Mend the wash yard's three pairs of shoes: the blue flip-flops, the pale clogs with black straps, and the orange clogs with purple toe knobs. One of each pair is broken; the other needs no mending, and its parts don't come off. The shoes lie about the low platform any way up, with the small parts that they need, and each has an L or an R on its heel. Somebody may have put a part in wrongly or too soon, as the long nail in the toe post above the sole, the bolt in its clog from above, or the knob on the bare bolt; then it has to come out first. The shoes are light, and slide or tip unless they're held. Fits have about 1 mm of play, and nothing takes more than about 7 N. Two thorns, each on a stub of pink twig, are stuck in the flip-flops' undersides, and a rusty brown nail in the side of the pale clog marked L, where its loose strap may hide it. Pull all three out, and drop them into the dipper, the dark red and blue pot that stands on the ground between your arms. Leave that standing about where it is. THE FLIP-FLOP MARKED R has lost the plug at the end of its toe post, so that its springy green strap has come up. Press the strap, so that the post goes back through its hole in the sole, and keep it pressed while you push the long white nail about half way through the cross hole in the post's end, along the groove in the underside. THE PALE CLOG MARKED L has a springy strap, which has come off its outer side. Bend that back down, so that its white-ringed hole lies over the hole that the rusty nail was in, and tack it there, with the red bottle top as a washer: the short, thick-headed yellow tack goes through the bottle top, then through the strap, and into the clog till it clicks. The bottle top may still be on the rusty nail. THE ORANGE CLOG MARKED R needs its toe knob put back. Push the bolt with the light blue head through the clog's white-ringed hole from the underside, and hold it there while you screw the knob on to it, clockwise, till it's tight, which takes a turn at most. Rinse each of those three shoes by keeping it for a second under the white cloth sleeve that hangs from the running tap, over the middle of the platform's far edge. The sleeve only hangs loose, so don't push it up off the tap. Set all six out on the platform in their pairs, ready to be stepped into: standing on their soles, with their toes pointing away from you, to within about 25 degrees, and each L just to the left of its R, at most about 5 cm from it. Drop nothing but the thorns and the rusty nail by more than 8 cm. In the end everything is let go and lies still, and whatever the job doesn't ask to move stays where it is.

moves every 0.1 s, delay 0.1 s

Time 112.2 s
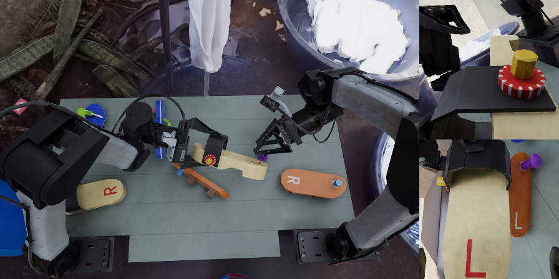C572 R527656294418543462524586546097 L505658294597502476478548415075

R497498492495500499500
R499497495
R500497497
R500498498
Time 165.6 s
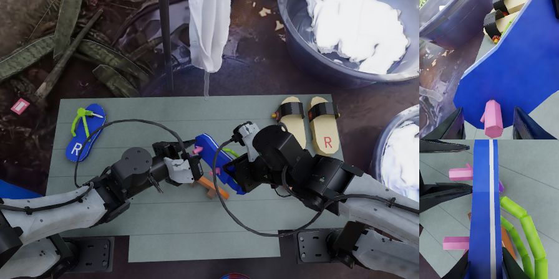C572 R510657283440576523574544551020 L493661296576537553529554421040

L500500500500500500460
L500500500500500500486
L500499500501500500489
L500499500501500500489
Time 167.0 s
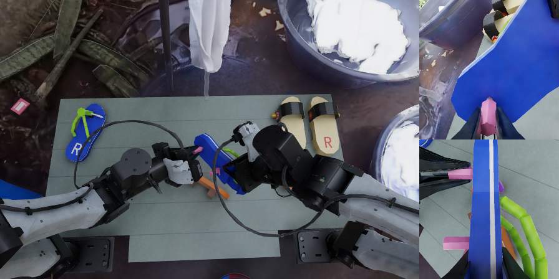C572 R510657283439576522574544551020 L493661295576537553529554421012

R514511512502509494490 L490504495
R513510513502509494490 L488503496
R511509511501507496490 L487501497
R508508507500505497490 L487493495
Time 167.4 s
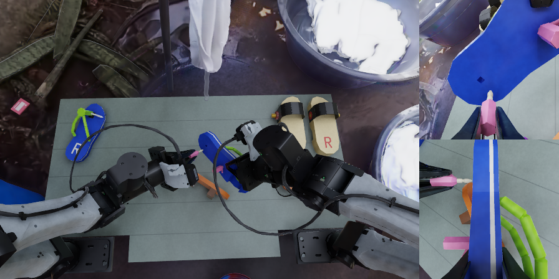C572 R513658285444578527578540548020 L490664292575541552527552419012

R506507503499504498490 L489487496
R504507502499503498490 L491489498
R504507502499503499490 L493490499
R504507501499503499490 L493490499
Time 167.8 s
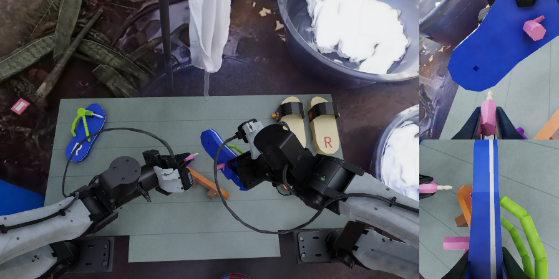C572 R513658286444578528579539548020 L487662290575540552528553420012

R504507501498503499490 L493488500503500498490
R503506501 L494487500503500498490
R501504501 L494489500
R501504500 L494489500
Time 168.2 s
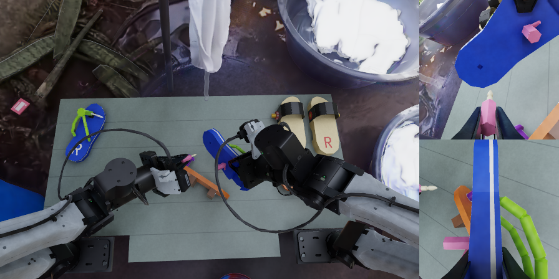C572 R514659286445579529580539545020 L486659289576539553528553420012

R500503500 L495491501
R500502500 L496494502
L496496502
L496497502
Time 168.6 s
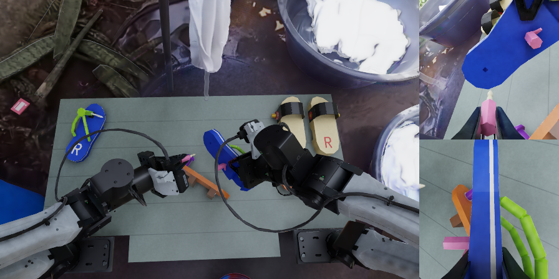C572 R514660286446579529580539545020 L486658289576538553528553420012

L496496503
L497496503
L498497502
hold
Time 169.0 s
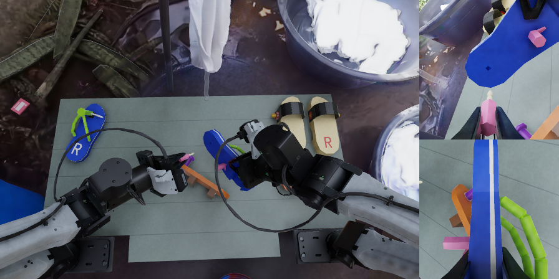C572 R514660286446579529580539545020 L485657290576538553529554421012

hold
hold
hold
hold
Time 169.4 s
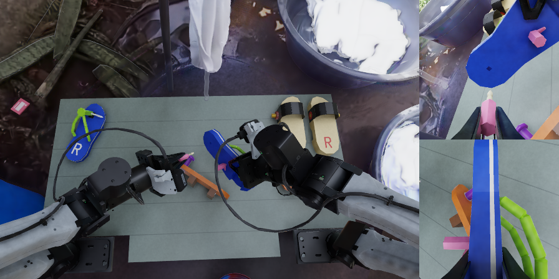C572 R514660286446579529580539545020 L485657290576538553529554421012

R499496494500502505490 L506502488496503499490
R498494488499504509490 L512503475492506498490
R503498485498505509490 L518503464489509498490
R505501486498505508490 L522501457488511498490
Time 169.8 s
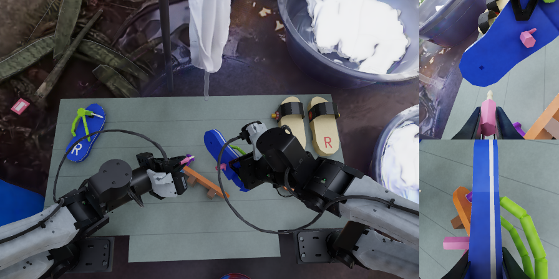C572 R515660285443576531580543541020 L487658285578541548524551417012

R505505487498503506490 L522499460488510498490
R503505489498501504490 L523497461489510498490
R501502491 L524495461488510497490
R499499492499499502490 L527491461489510497490
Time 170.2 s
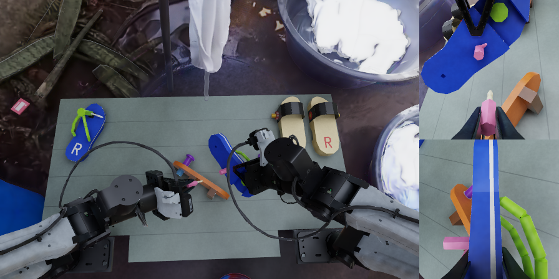C572 R517663283442575532580547537020 L492662271582548532512541409012

R498497493 L527492461488510497490
R497496494 L526495460488510498490
R497496494 L523502459487510501490
R497496494 L517503472490507501490
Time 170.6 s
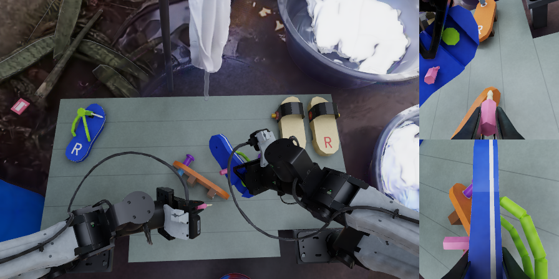C572 R517664283442575531581547536020 L497663257584551517500531405012

R497496494 L518501471490507501490
R497496494 L520499465489508500490
R498496495 L523500457488511501490
R499498496 L519499468490508500490
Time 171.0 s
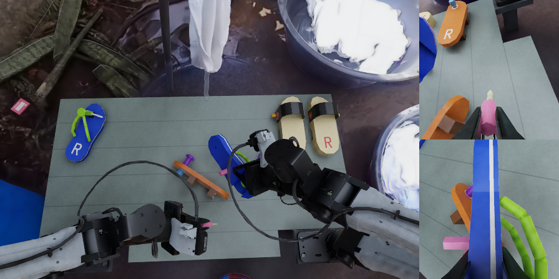C572 R517663283441574532580548537020 L501665247584554504491522403012

R500500497 L519499467489508500490
R500501498 L520500462489509501490
L523500455488511501490
L519497466490508500490
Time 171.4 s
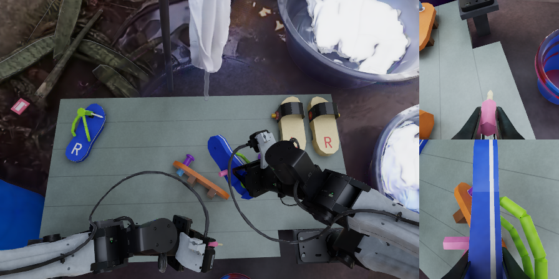C572 R516662282441574531579548537020 L504668236582557490480512403012

L519498465489508500490
L520499461489509500490
L521501453487511501490
L517500465490508501490
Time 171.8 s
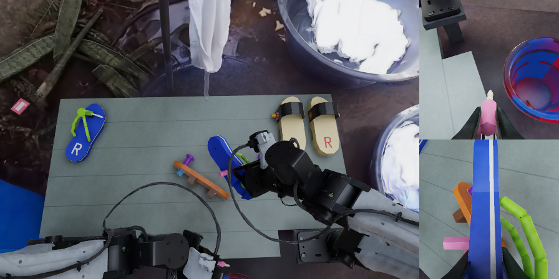C572 R516662282441574531579548537020 L508669225579557477470503405012

L517500464490508502490
L519501460490509501490
L521503454489511501490
L519505456490511502490
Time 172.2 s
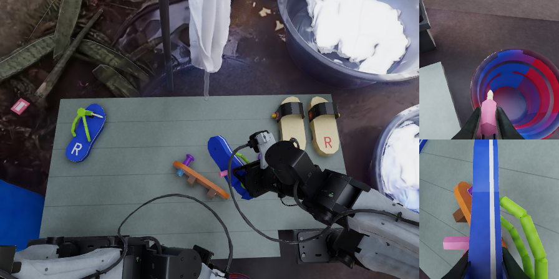C572 R516663282441574531579548537020 L512671215576555465461495408012

L519506459491510502490
L515502469493507501490
L511500479495504501490
L508498487497502500514
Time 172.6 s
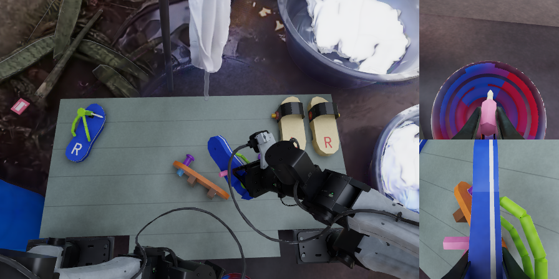C572 R516663282441574531579548537020 L515673207571555456455489412012

L508498489498501500514
L507499490498501500511
L507499490
L507499491
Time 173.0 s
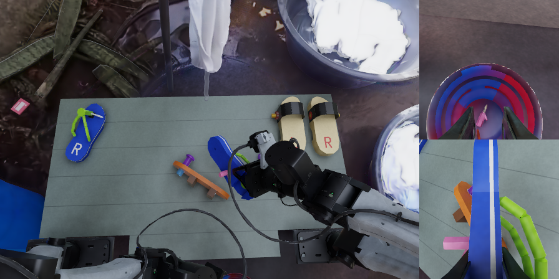C572 R516663282441574531579548537020 L516673205571554456454488412024

L505499493
L503499497499500500518
L502500499500500500518
L501499504502498499508
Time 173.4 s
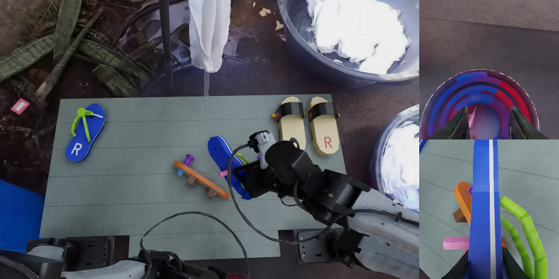C572 R516663282441574531579548537020 L517673204571554455454487412041

L500499508503497499500
L495500522506493499500
L489500535509489500500
L484496545510486499500
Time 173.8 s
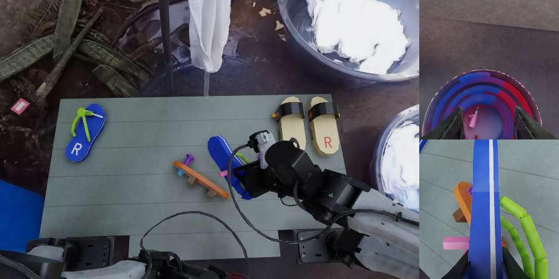C572 R516663282441574531579548537020 L516673206572555458457488411041

L484492553512484498500
L486491552512485498500
L485492552512485499500
L483492552512485499500
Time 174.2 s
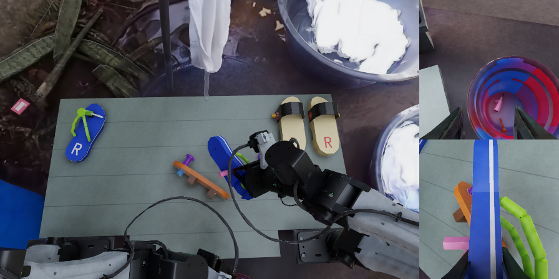C572 R516663282441574531579548537020 L513670220578557473470496405041

L482492553512485499500
L481492553512484499500
L480493553512484500500
L479494552512484500500
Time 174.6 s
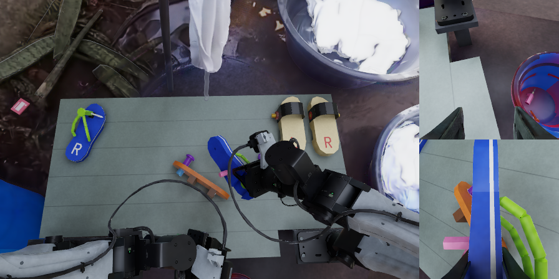C572 R516663282441574531579548537020 L510665234582557490485505401041

L479493552512484500495
L478494551511485501495
L478494551511485501500
L481491549511485500500
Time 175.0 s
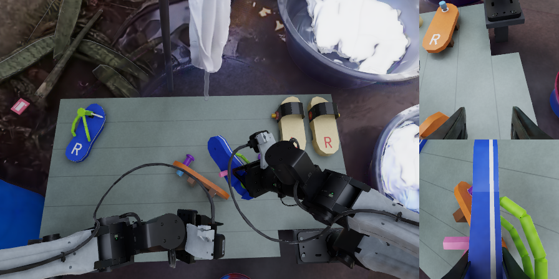C572 R516663282441574531579548537020 L507661249583555508501513401037

L484487547511485499500
L486485544511486499500
L488486537510489499500
L490490534508490500500
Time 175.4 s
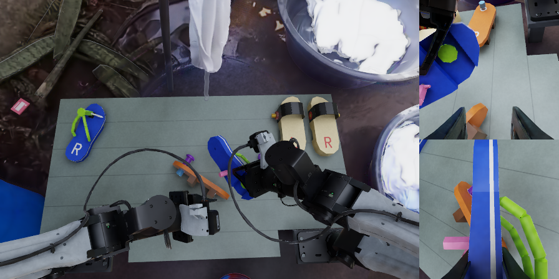C572 R516663282441574531579548537020 L504658261582553522514520403037

L492493532507491500500
L493495531506492500500
L494498527506493501500
L494500524505494502500
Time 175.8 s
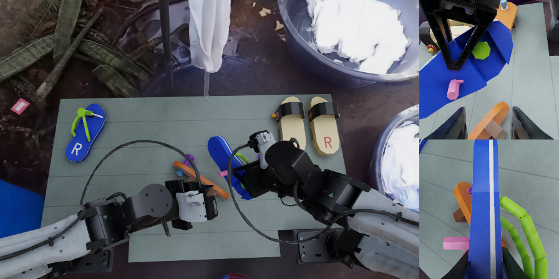C572 R516663282441574531579548537020 L502657268580552530521522405037

L495499520505495502500
L496499519504495501500
L497501518504495500500
L497502518504495501500
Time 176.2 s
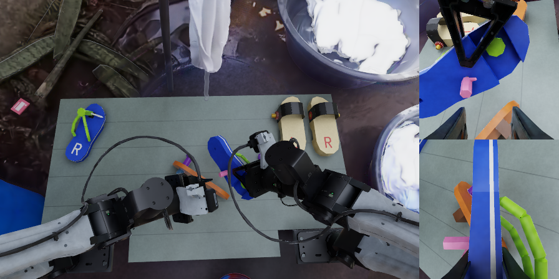C572 R516663282441574531579548537020 L502658271580551532523524406037

L496504517503495501500
L495502515503496501500
L495500513503496501500
L495499511503497501500
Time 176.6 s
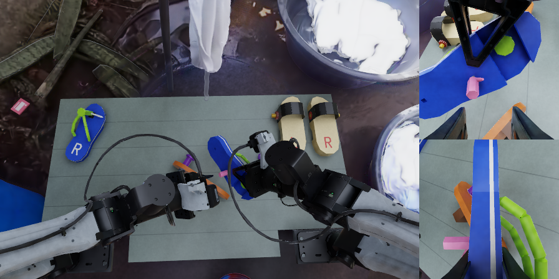C572 R516663282441574531579548537020 L503659273579551534525524406037

L495499510503497501500
L495499510503497501500
L495499510503497501500
L496498508503498501500
L498499505
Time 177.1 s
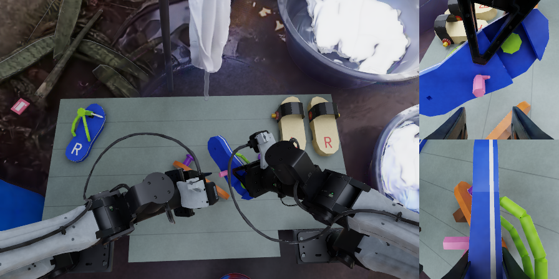C572 R516663282441574531579548537020 L502659275578552536526525407037

L499498502
hold
hold
hold
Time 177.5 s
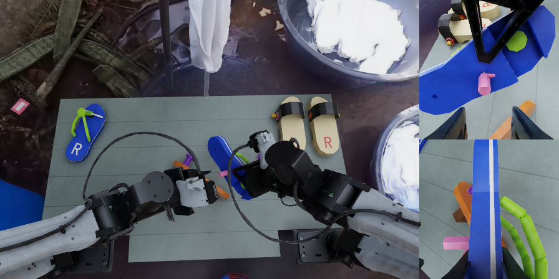C572 R516663282441574531579548537020 L501659276577552537527527407037

hold
L498508500500499500500
L497517501499497500500
L501520504500497499500
L503527504499497500500
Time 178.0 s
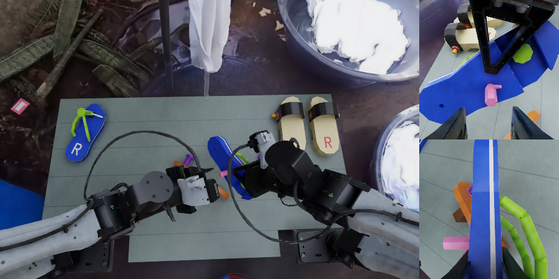C572 R516663282441574531579548537020 L504658278579546540529529409037

L500524501
L500520500497499502500
L503514500498499501500
L505512501498500500500
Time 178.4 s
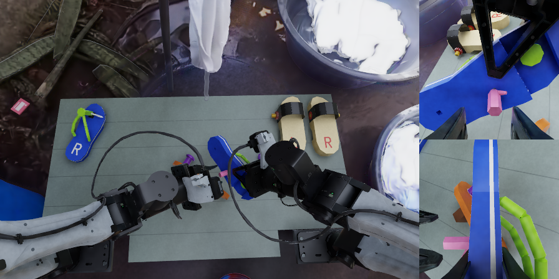C572 R516663282441574531579548537020 L506661280580544542531530410037

L507509502
L508504502498500499500
L506503501
L505506501
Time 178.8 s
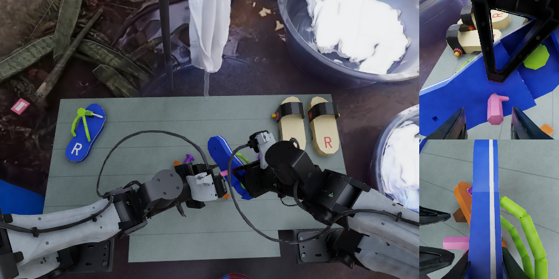C572 R516663282441574531579548537020 L508661281580543542531530410037

L506510501
L507511501
L504509500
L502507499
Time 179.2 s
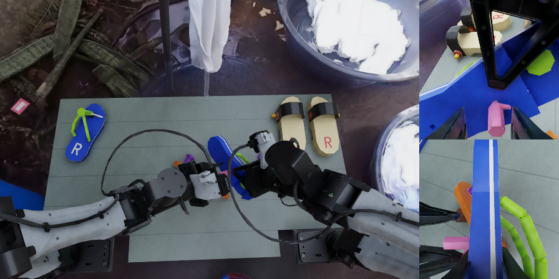C572 R516663282441574531579548537020 L510663282580543542531530410037

L501505498
L501505498
L500506498
L500506498
L500505498
L500504498
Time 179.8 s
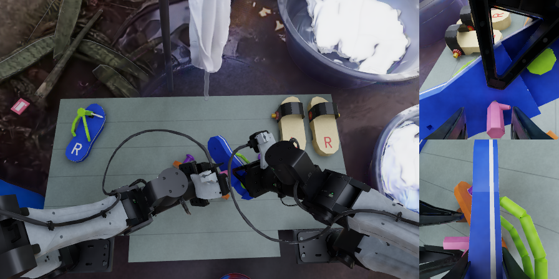C572 R516663282441574531579548537020 L510664282580544542532529410037

L500502498
L500502499
hold
hold
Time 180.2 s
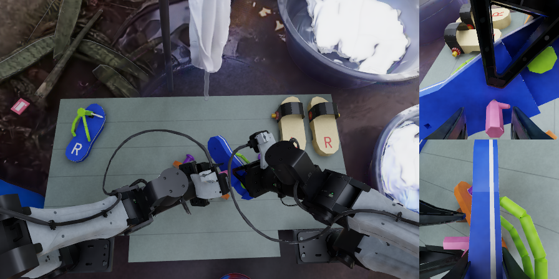C572 R516663282441574531579548537020 L510664282579544542532528410037

hold
L500500499500500500463
L500500499500500500463
L499500500500500500488
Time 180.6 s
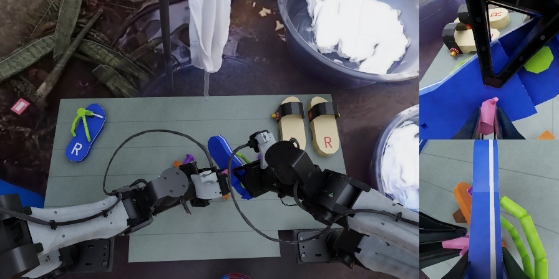C572 R516662282441574532579548537020 L510664281580544540531527409010

L499500501501499500491
L499500501501499500491
L499500501501499501491
hold
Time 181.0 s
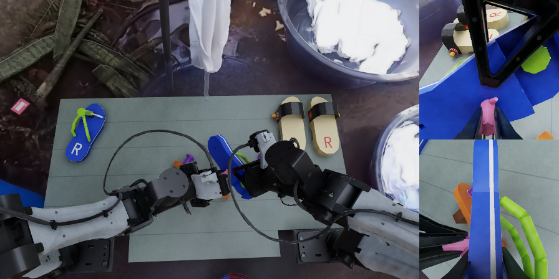C572 R516662282441574531579548537020 L510664281580544541531528409010

hold
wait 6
R504503502501502498490 L497499500
R507505506502504497490 L495498499
R510507507502505496490 L491500497
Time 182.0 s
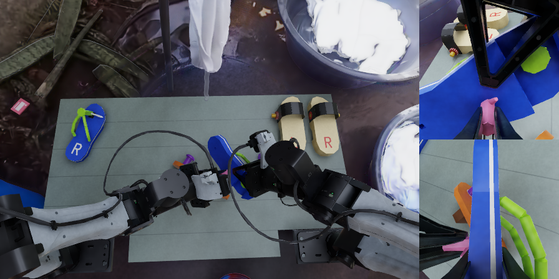C572 R516662282441574531579548537020 L510664281580544541531528409010

R512509507501505495490 L488502496499500501491
R513510507501505494490 L487503495
R513511507501506494490 L488503496
R513511506502505494490 L487502496
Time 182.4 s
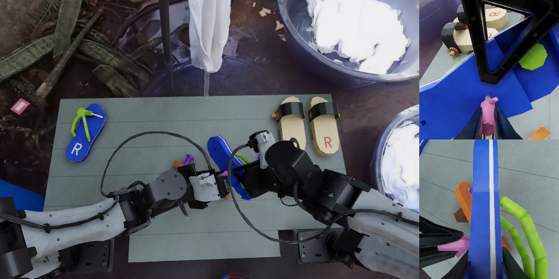C572 R516662282440574531579548537020 L509664280580544541531528409010

R513511506501505494490 L485501495
R512510506501505495490 L483500494
R510509505501504496490 L484499493
R509507506502504497490 L489497493
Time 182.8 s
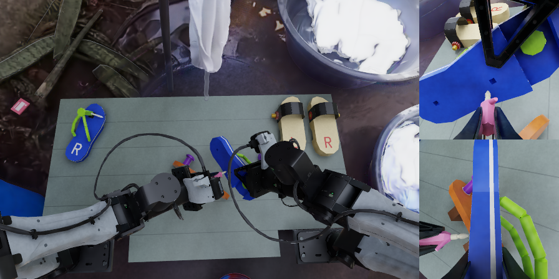C572 R518663282443576531581546536020 L504663279578546543533529410010

R509507506502504497490 L492495494
R507507505502503497490 L493495493
R505504504501503498490 L494494493499503498491
R503502504 L494493493500503498491
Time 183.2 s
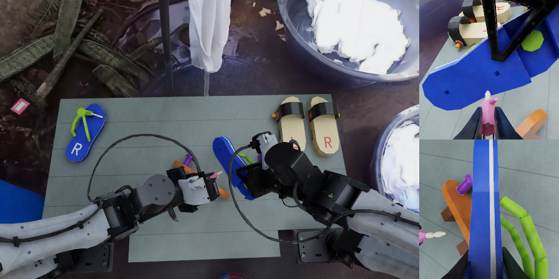C572 R519665283445577533583544535020 L503661279578545543533529410010

R502502502 L495497493499503499491
L496497494499503499491
L496497493499503499491
L497499493499503499491
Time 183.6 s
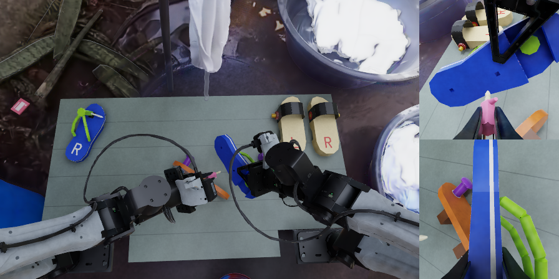C572 R520665283446577534583543534020 L502659278578544544534529411010

L497500494498503499491
L498502494498504500491
L498502493498504500491
L499501494498504499491
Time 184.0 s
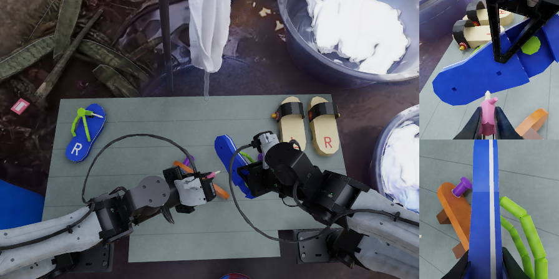C572 R520665283446577534583543534020 L501659278578545544534529411010

L499500494499504499491
L499501495499503499491
L501501495499503499491
L501500496
